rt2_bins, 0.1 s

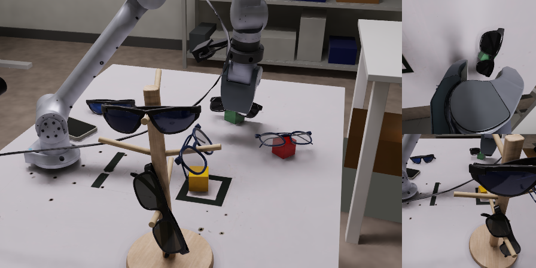R 384 249 82, -8 9 -99, 8 99 8, 80. Camera 547 -857 594, -20 86 -48, 97 23 0

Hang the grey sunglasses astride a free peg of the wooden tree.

0 128 128 127 128 128 128 55
